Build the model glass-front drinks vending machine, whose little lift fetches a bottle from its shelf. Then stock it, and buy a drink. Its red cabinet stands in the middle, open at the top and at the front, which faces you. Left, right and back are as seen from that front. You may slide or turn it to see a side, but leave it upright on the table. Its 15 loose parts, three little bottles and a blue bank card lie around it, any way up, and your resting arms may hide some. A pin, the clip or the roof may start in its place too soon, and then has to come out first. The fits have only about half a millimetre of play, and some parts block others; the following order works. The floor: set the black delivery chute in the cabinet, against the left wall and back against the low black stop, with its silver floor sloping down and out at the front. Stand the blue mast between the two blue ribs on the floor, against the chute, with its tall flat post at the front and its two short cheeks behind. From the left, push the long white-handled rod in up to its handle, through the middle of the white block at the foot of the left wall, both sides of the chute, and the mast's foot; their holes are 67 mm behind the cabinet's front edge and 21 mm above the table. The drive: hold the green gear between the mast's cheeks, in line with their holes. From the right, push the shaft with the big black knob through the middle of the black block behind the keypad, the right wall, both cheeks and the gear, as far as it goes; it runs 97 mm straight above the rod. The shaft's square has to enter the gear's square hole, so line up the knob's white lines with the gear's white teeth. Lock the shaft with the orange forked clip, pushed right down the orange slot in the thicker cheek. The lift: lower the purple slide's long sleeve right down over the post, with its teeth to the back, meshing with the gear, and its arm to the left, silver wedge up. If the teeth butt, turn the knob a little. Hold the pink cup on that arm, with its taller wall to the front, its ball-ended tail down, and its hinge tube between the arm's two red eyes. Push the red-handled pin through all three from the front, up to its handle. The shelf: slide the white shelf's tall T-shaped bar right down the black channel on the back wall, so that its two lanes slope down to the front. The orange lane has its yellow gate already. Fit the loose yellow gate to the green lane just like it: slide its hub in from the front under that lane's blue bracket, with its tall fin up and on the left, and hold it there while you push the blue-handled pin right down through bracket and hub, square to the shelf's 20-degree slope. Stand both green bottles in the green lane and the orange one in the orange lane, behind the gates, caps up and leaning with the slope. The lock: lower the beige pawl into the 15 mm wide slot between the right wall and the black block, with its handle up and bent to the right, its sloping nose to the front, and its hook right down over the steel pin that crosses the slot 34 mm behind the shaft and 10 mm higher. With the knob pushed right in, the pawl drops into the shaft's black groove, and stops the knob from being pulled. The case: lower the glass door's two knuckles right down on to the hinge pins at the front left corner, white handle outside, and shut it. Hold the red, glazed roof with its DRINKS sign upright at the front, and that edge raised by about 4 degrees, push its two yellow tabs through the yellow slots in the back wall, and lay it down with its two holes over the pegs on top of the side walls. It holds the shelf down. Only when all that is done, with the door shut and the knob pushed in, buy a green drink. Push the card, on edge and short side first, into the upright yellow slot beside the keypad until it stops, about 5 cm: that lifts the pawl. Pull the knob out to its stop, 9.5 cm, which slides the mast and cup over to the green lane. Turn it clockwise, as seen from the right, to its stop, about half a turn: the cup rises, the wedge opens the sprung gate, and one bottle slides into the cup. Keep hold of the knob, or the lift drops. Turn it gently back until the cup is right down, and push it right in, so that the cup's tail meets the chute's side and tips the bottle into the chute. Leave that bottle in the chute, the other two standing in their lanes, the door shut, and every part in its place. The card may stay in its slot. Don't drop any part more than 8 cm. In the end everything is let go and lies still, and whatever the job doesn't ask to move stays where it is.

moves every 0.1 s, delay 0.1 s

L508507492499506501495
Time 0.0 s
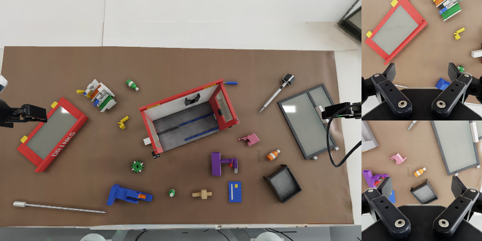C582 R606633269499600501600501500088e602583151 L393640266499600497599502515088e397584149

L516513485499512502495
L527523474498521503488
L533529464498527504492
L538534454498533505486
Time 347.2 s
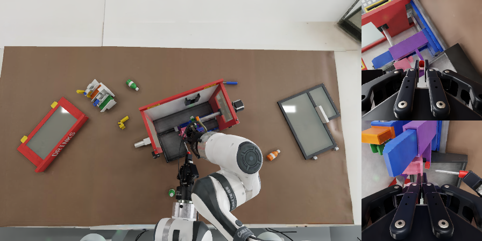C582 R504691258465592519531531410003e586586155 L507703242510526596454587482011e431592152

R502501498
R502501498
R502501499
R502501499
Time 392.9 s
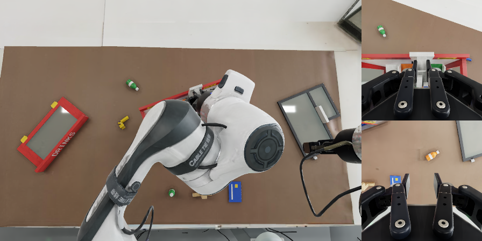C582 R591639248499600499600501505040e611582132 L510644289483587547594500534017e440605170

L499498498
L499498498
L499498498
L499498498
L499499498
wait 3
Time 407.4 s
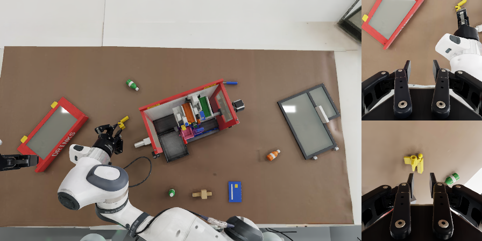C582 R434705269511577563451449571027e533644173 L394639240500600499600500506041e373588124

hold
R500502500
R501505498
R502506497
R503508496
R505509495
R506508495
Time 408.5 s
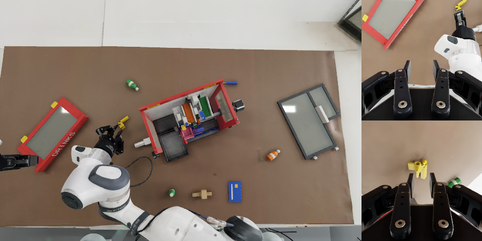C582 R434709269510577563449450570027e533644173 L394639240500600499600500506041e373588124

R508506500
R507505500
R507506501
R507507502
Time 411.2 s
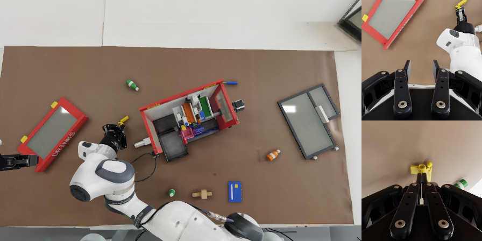C582 R436715273511577563451449570004e533646175 L394639240500600499600500506041e373588124

hold
R501501499
R501501499
R501501499
R501501499
R501501499
R501501499
R501501499
R501501499
R501501499
R501501499
R501501498
R501501498
R501501498
R501501498
R501501498
R501501498
R501501498
R501501498
hold
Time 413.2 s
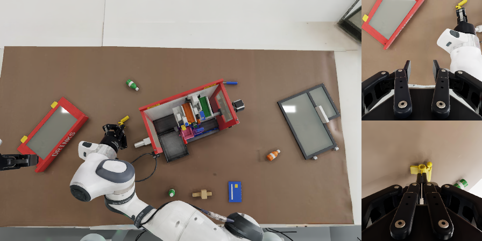C582 R436715273511576564451449570004e533645175 L394639240500600499600500506041e373588124

hold
hold
hold
hold
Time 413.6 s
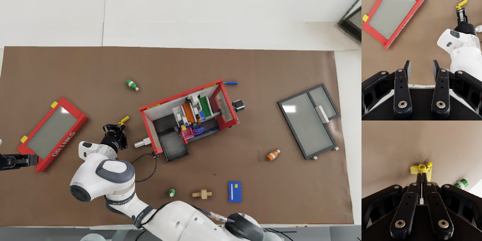C582 R436715272511577563451449570004e534644175 L394639240500600499600500506041e373588124

R500487499
R500473499
R506463484496510505497
R514454469493520509497
R522452452488532513497
R527453440485539516497
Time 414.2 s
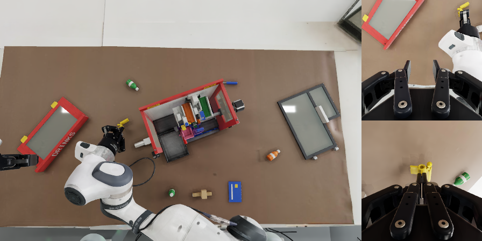C582 R437708268512580559463449577004e535640174 L394639240500600499600500506041e373588124

R530455436484543516497
R531458437484544516497
R532460441484545514497
R532462444484546514497
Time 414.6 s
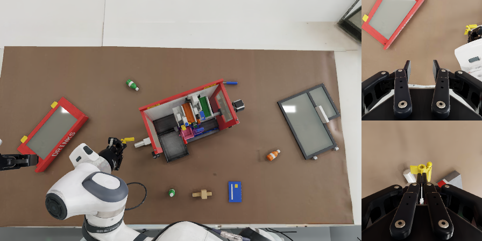C582 R444696249519590538509460591004e539626171 L394639240500600499600500506041e373588124

R532463448483547513497
R531463451483547512497
R531462454482547510497
R530460456481547509497
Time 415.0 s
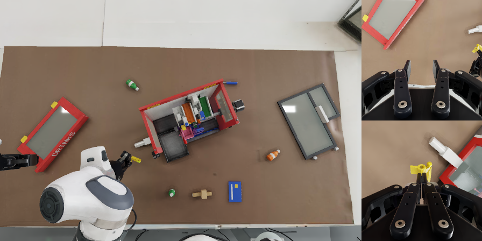C582 R452686233518597514556478580004e546615169 L394639240500600499600500506041e373588124

R529460458480547507497
R528459461480547506497
R527459464479547505497
R527458466478547504497
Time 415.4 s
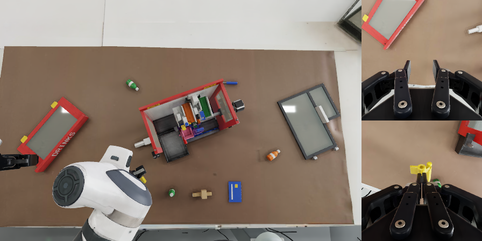C582 R460676220511598487589496545004e555606168 L394639240500600499600500506041e373588124

R527457470477546503497
R528456473476545503497
R527455477475544502497 L513495496502499496500
R528454480474544501497 L525491492504499491500
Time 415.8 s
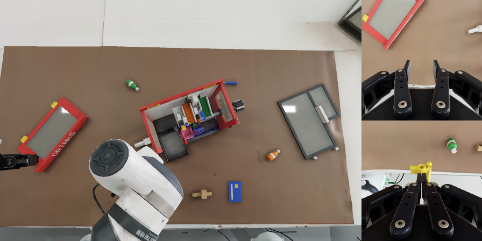C582 R468666211497593462600502497004e565598166 L394639240500600499600500506041e373588124

R527452484472543500497 L542485486507498485500
R526451488471542500497 L555480480509497481500
R526450493470541500497 L566475473512496476495
R525449496468540500497 L573475466513495473495
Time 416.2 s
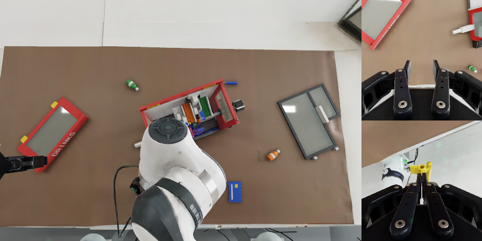C582 R476655205478579443588492454003e576591162 L405634239511599503599488508041e371588121

R525447501466538500497 L577475462514495471494
R525445505465537500497 L578476459514495470500
R525443511464535501497 L578477458514495469500e463537448
R525441516463533501497 L578478458514495469500e466538452
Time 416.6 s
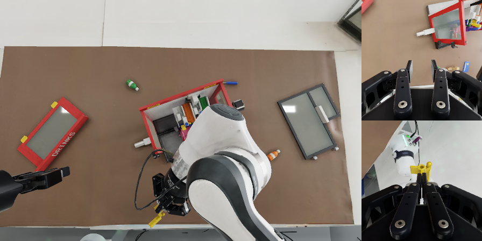C582 R484643205456559432562466430003e585587157 L428625233536592517592462509035e365593112

R525439522461531502497 L576478459514495470500
R526438527459529503497 L574479459513495471500
R525439532460526505497 L573479459513495470495
R525440536462523506497 L573478459513495470495
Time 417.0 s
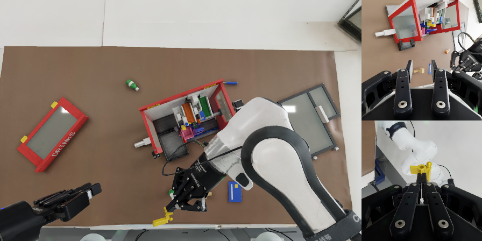C582 R491631210435532431537434434003e591585154 L451616225559574531577436506035e359600103

R522445536468518507497 L567480460512496472495
R519449534473515507497 L561482461510496474500
R512459525483509507497 L550485466508497477500
R507467516492505507497 L542487470507497480500
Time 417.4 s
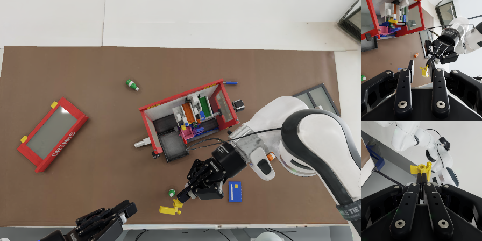C582 R497621218422508438526414456003e595584154 L473608217575552542557418500030e354604101

R504473510498503506497 L524492477505498486500e489509500
R502475509501502506497 L510497483503499491500
R502475509502502506497 L500500489501499495500
R502475509502502507497 L496500492501499497500
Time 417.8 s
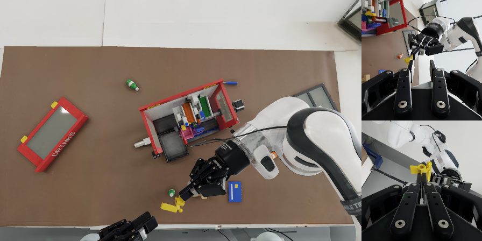C582 R498620219420505440525412460003e595584154 L483605213580541545547412497030e353604103

R502475509502502507497 L496500492501499497500
R502475509502502507497 L496500492501499497500
R502475509502502507497 L496500492501499497500
R503475509503502507497 L496501492501499497500
R503479508503501505497 L496501492501499497500
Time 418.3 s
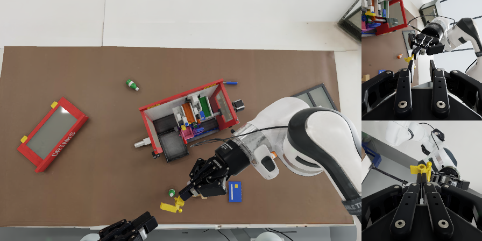C582 R498618219420503440526412461003e595584154 L483605213580540545546411497030e353604102

R503482508503501504497 L496501491
R503484508502501504497 L496501491
R502485508502501504497 L496501491
R502485508502501504497 L496501491
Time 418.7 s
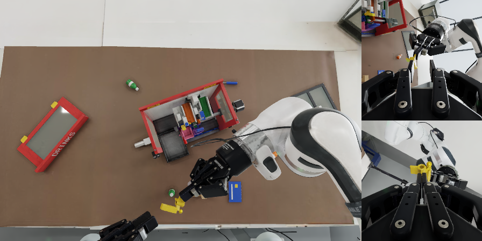C582 R498617219420503440527412460003e595584153 L483605213580540545546411497030e353604102

R502485508502501504497 L496501491
R502485508502501504497 L496501492
R502485508502501504497 L496501494
R502487507502500503497 L497501497
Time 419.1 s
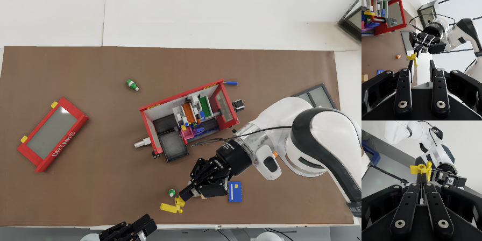C582 R498616220419502441528413460003e595584153 L482606211580538546544411496030e351606101

R501491505502500502497 L499500499
R500495504
R498498502 L502499502
R498498502 L502499502
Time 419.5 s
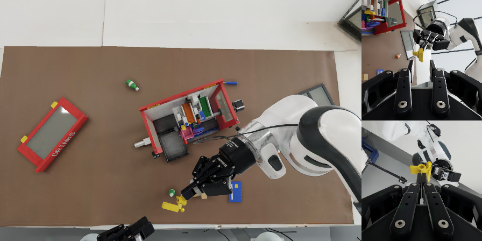C582 R499613221419501441528413459003e596584153 L481606210581538546544410496030e350607100

R498499502 L502499502
R498499502 L502499502
R498499502 L502499502
R498499502 L502499502
R498499502 L502499502
R498499501 L502499502
R498500501 L502499502
L502499502
L502499502
R499501501 L502499502
R499501502 L504501504500501500500
R499501502 L507502506
R499501502 L507502506500502500500
R499501502 L509503507500503500500
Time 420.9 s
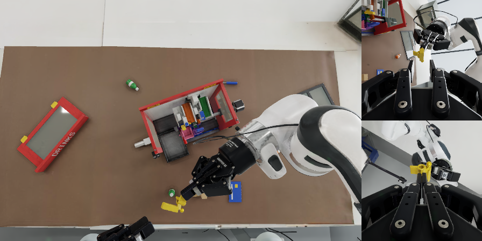C582 R499613221419501441529414458003e596584153 L481606210581537546544410496030e350607101

R499501502 L510504509500504499500
R499502502 L509503509501504499500
R500502502 L510503509501504500500
R500501501 L510503509502504501500
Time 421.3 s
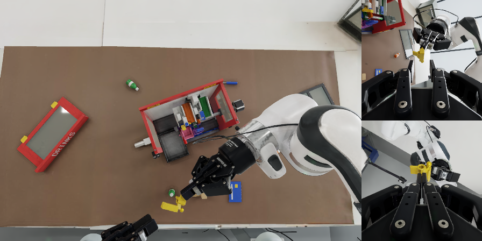C582 R499613221419501441529414458003e596584153 L483607211582537544542410497030e350606104

L508502509502503501500
L509502510502503501500
L510502510502503501500
L509502509502503501500
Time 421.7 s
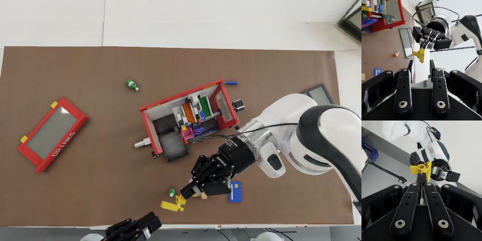C582 R499613221419501441529414458003e595584154 L485608212582537543542409497030e350604107

L510502510502503501500
L510502510502502501500
L509501509502502501500
L510502510502502501500
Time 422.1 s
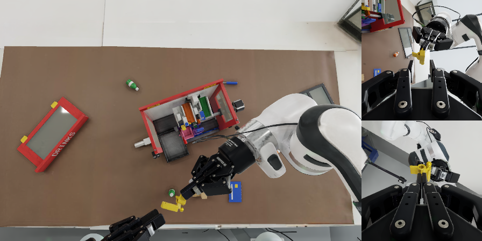C582 R499613221419501441529414458003e595584154 L486609213583537543542409496030e351603109

L511502510503502501500
L510502509503502501500
L508501508502502501500
L506500507502502501500
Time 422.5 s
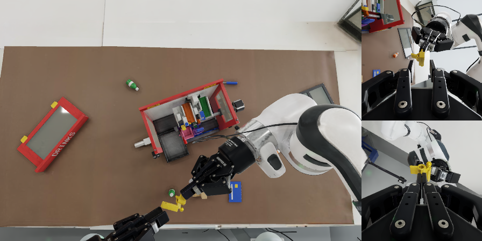C582 R499613221419501441529414458003e595584154 L488609214583537543542409496030e352601111

L504499507502502501500
L503499507502502501500
L503499506502502501500
L503499506502502501500
L503500506502502501500
L503500506502502501500
L503500506502502501500
L503500506502502501500
L503500506502502501500
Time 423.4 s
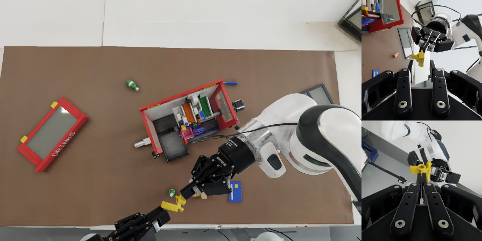C582 R499613221419501441529414458003e595584154 L489609214583537543542409496030e352601111

L503500505
L503499504
L502499502
hold
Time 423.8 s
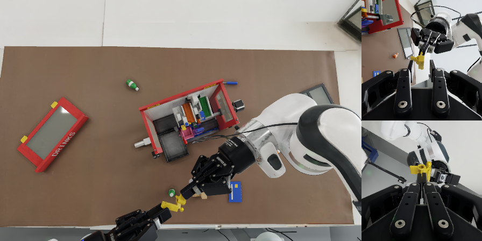C582 R499613221419501441529414458003e595584154 L489610216583537542543410494030e352600113

hold
hold
hold
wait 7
L499500499500500500470
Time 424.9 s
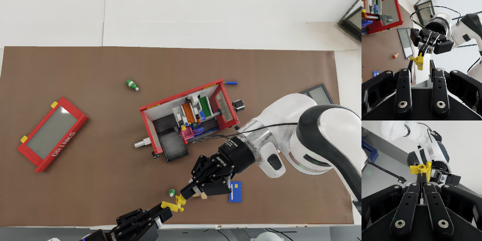C582 R499613221419501441529414458003e595584154 L490609216583537542543410494030e353600113

L499500499500500500470
L499500499500500500472
L499500499500500500488
R499502500 L499500499500500500491
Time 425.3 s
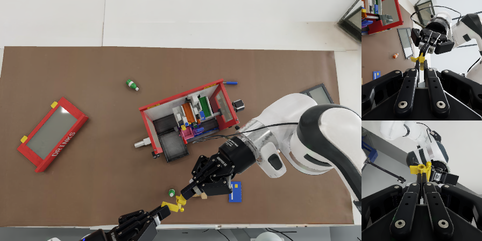C582 R499613221419501441530414459003e595584154 L490610216583537542543410494009e353600113

R499502500 L499500499500500500491
R499502500 L499500499500500500491
R499502500
R499502500
R499502500
R499502500
R499502500
R499502500
R499502500
R499502500
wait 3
L499499498
R500501500501500500520 L499499498
R500501500501500500520 L500499498
R500501500501500500520 L500499499
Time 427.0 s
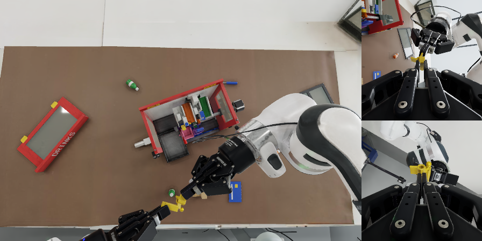C582 R499613221419501441529414459009e595584154 L490610216583537542543410494009e353600113

R500500499501500500508
R502498499
R502498499 L500503501
R502497499 L500503501
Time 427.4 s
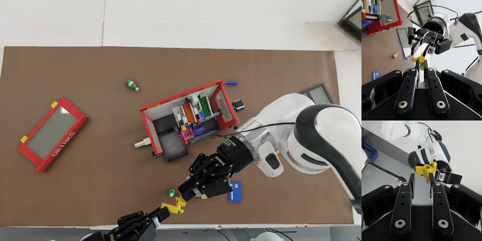C582 R498614222419501441529414459023e595584154 L490609215583536542542410494009e352600113

R502497499 L500503501
R502497499 L500503501
R502497499 L500503501
R502497499 L500503501
R502497499 L500503501
R502497499 L500503501
R510497504 L500503501
R516498509 L500502501
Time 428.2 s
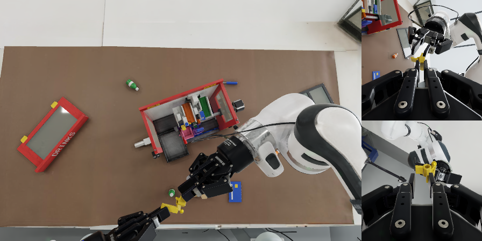C582 R498614222419501441529414458023e595584154 L490609215583536542542410494009e352600113

R521498512
R519499510
R518499508
R515500507
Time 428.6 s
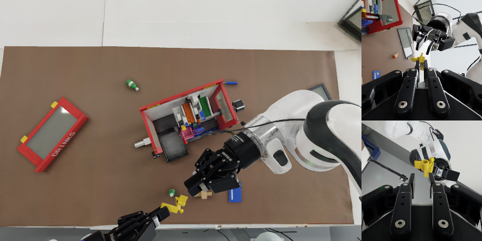C582 R502613225418502443528414456023e596585155 L489609216583537542543410494009e352600113

R514500507498497501500
R513501507498497501500
R513501507498497501500
R513501507
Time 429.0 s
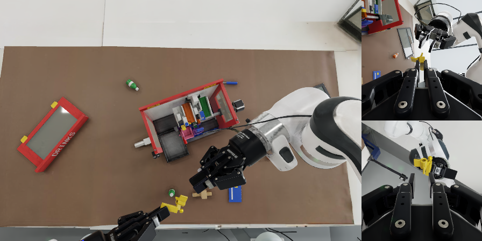C582 R505613227418502443528414457023e596585156 L489609216583537542543410494009e352600113

R513501507
R511501505
R509501504
R507500502
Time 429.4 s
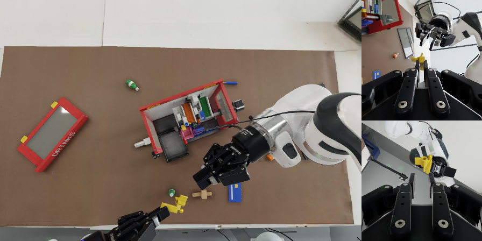C582 R507613228418501443528414457023e596585157 L489609216583537542543410494009e352600113

R506500501
R506500501
R506501500
R506501500
R506501500
R506501501
R506501501
